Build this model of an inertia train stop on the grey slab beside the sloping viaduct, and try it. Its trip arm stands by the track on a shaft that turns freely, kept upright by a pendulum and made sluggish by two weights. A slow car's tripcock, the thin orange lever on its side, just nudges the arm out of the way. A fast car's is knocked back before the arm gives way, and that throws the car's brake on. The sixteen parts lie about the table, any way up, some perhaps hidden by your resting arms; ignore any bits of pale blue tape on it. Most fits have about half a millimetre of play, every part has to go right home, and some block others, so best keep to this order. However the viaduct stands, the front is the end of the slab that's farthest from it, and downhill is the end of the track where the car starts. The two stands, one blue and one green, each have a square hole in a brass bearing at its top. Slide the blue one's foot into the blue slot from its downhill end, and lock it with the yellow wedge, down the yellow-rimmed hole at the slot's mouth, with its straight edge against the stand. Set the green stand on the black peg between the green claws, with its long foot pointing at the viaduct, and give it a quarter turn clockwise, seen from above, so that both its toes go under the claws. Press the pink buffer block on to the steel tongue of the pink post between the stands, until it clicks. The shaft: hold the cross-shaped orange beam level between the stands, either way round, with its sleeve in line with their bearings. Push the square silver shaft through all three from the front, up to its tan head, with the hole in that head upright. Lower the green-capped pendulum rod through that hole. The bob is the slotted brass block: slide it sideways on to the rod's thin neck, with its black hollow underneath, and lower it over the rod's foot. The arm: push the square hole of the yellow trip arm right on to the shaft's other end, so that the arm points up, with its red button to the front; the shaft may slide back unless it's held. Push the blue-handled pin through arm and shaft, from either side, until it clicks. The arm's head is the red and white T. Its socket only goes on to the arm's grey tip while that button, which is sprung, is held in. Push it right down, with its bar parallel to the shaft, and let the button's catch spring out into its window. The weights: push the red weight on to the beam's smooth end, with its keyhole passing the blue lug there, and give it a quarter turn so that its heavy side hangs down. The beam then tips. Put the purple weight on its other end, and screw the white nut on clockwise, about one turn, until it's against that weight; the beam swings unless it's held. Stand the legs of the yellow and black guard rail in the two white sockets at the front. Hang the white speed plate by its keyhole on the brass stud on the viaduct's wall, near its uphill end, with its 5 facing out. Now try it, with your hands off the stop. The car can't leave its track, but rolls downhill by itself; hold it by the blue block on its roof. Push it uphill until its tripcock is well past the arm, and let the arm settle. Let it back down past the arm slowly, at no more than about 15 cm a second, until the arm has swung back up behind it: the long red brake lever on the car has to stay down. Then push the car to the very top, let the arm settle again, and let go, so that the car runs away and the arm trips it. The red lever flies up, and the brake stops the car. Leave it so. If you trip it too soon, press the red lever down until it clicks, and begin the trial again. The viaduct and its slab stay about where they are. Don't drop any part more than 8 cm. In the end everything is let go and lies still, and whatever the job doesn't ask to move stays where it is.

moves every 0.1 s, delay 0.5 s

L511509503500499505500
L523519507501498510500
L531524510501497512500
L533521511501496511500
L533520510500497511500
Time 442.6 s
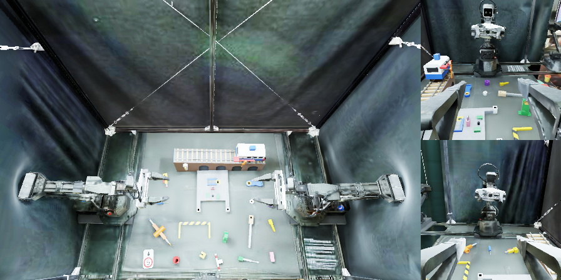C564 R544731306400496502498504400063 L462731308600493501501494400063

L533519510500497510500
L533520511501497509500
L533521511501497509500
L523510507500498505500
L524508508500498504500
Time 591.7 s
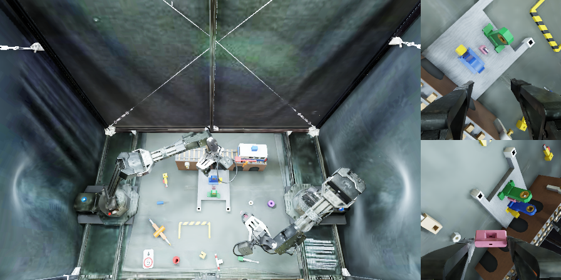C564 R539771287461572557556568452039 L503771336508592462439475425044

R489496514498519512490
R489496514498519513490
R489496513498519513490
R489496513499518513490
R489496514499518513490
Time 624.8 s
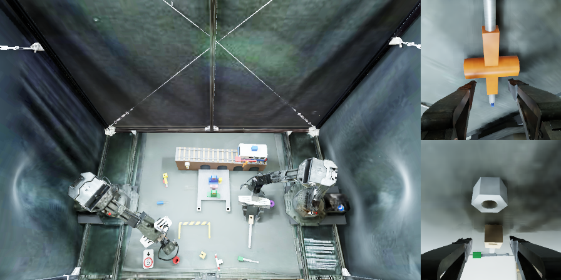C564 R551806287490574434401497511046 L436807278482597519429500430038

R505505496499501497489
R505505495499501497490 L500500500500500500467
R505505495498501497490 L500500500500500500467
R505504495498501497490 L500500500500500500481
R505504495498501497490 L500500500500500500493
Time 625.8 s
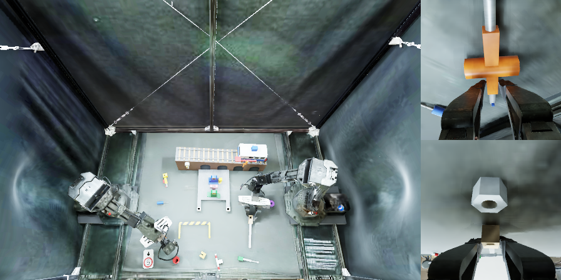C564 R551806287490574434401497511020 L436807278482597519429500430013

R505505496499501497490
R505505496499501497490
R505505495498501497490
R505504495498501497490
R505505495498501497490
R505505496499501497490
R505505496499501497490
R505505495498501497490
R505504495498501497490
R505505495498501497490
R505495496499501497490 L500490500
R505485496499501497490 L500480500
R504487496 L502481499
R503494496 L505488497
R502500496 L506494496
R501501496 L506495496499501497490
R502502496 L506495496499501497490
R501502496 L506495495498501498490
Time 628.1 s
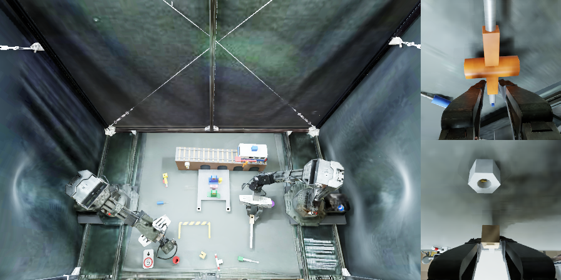C564 R552801287491575434401498511020 L434804279480596520429500429013

R502502498 L506495496
R502502498 L506495496
R500494496499494501490 L506495496
R499486494500487504490 L505496497
R497484494501481506490 L503498498
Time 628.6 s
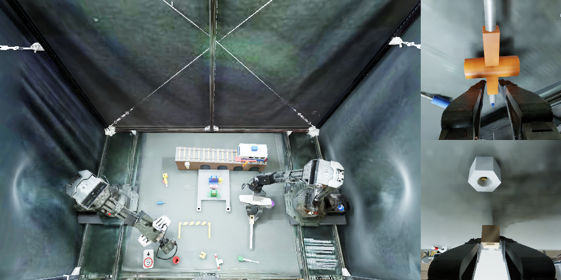C564 R552801286491574434401498511020 L434804279480596520429499429013

R497486495502478507490 L502499499
R496489497502477508490
R496492498502477508490
R497495498503477507490
R498497498503478506490
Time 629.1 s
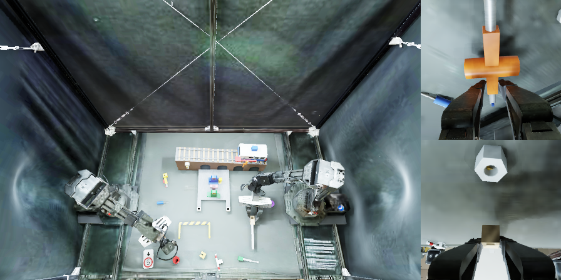C564 R552799285495574433400496502020 L435803278481596519429500430013

R497498499503478505490
R497498500503477505490
R496499500503477505490
R496499501503477505490
R496500501502477505490
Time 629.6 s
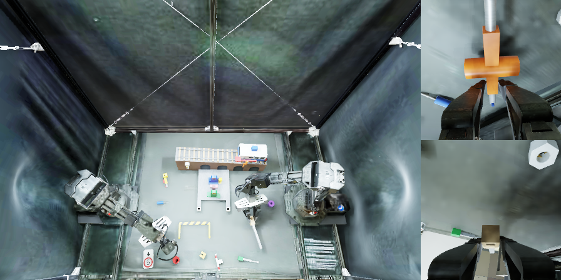C564 R551794284509577437406485468020 L436802278481596519429500430013

R494500502502477505490
R494501503503477504490
R493501503503477504490
R493500503503477504490
R492500503503477504490
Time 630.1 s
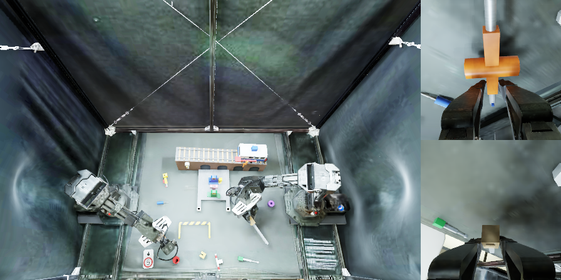C564 R549792284522582447425480437020 L436802278481596518429500430013

R491501503503477503490
R490501503503477503490
R489501504503477503490
R488501504504477503490
R488500504504477503490
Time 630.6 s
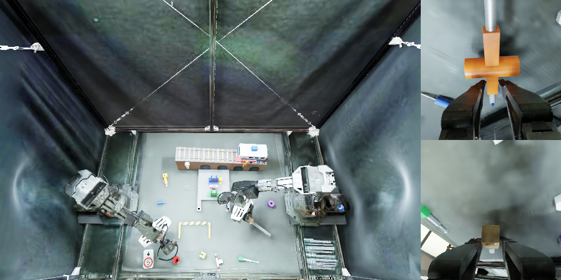C564 R547792286531586459449479416020 L436802278481596518429500430013

R487500503504477502490
R485500502504477502490
R485500503504476502490
R485500502504476501490
R484499502504477501490
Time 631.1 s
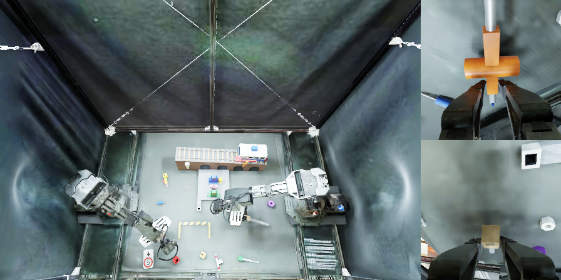C564 R543791288539590478486482403020 L436802278481597518429500430013

R483499501504479501490
R485499500504481501490
R487499500503484500490
R489499500503487500490
R489499500502488500490
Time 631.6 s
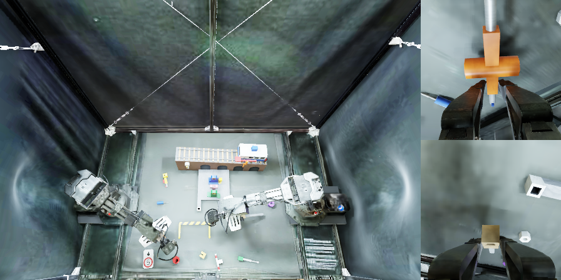C564 R537791289540592498522489403020 L436802278481597518429500430013

R489499499502488500490
R489499498502488500490
R492500498502492500490
R495501498501496500490
R497501500
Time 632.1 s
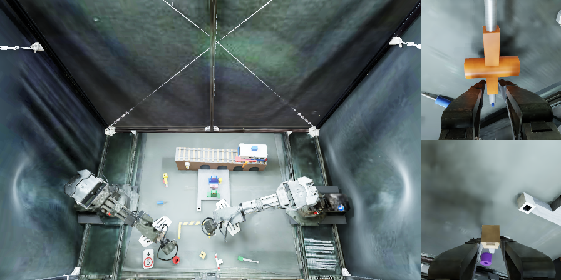C564 R532790289538591513546494411020 L436802278481597518429500430013

R498500499
R498500499
R498500499
R498500499
R498500499
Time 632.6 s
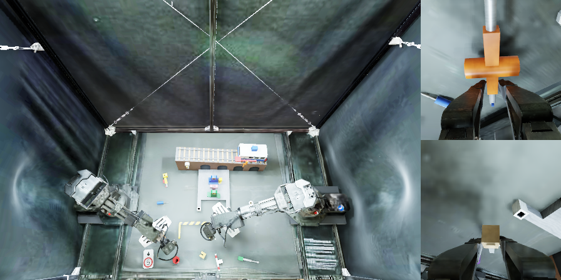C564 R529789289537591520555496417020 L436802278481597518429500430013

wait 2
R493499499502491500490
R487498498504483499490
R483497496506479499490
R481496495506478499490
R480496495507479499490
R480495495507479499490
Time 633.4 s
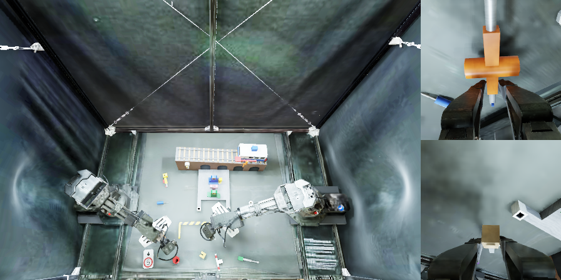C564 R528789289536591521557496418020 L436802278481597518429500430013

R480495494508479498490
R480494493508479498490
R480495492509479498490
R479495491509479498490
R480495491509479497490
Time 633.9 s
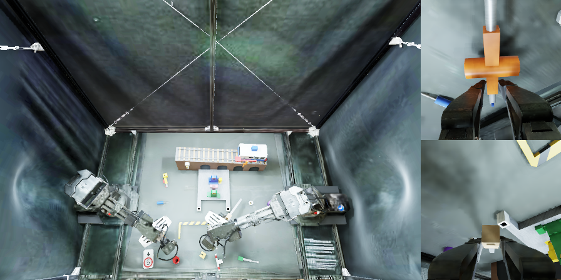C564 R521788286528588539580500440020 L436802278481597518429500430013

R480495490509479497490
R480497494509480497490 L507490504499494499490
R481500497510480497490 L513479508497488499490
R488500500507488498490 L519476512495481498490
R493498501503495500490 L522479515494478499490
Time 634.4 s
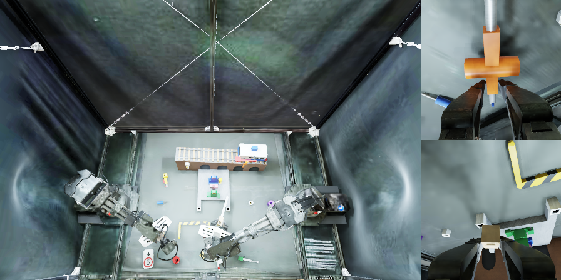C564 R512787282516581557596502471020 L436802278481597518429500430013

R497498501 L524482516494478499490
R498497502 L525483516494477498490
R498497502 L527484516493478497490
R499497502 L528484516492478497490
R499497501 L530484517492478497490
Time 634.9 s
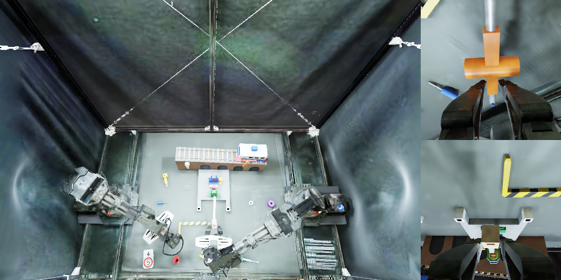C564 R506787280503573568600498497020 L440797281480597512440498420013

R499497501 L532485519492478497490
R499497501 L533487519492479497490
R499497501 L533487520492480497490
R499497501 L524491513494486498490
R499498501 L525491513494487498490
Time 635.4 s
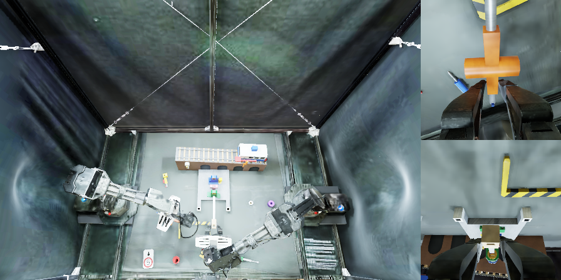C564 R505787280503573569600498498020 L452790290483598495470490405013

R499497501 L529490515493486498490
R499497501 L526491515494487498490
R499498501 L528491517494487497490
R499497501 L531490517493487496490
R499498501 L532489518493487496490
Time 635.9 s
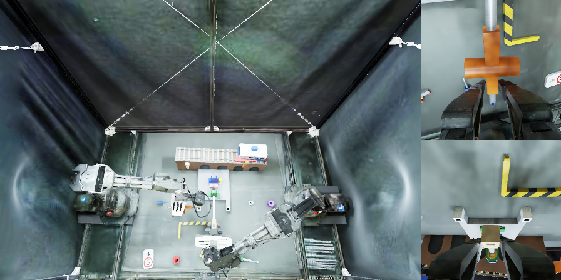C564 R505787280503573569600498498020 L463784298490598482496482402013

R499498501 L533488519492487495490
R499498501 L534487520492488495490
R499498501 L534487519492488495490
R499498501 L525490514495491496490
R500498501 L521491511495494496490
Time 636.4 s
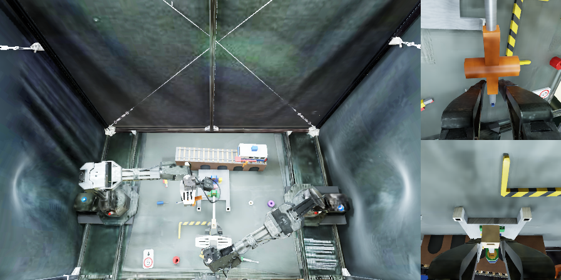C564 R505787280503572569600498498020 L476780306500596471516472405013

R500498501 L520491509496495496490
R499498501 L519491510496496496490
R499498501 L516492508496496497490
R500498501 L513493506497497497490
R500498501 L511494505498497498490
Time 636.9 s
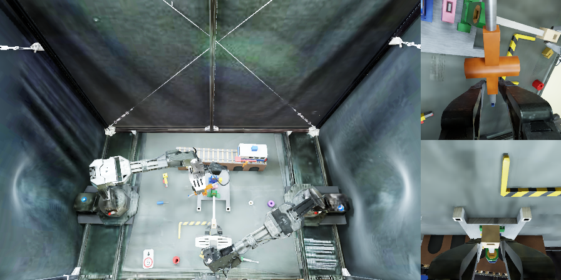C564 R505787280503572569600499498020 L488775314511592463529462412013

L510494504498498498490
L509494504498498498490
L509494504498498498490
L509494504498498497490
R500498501 L507495503498498498490
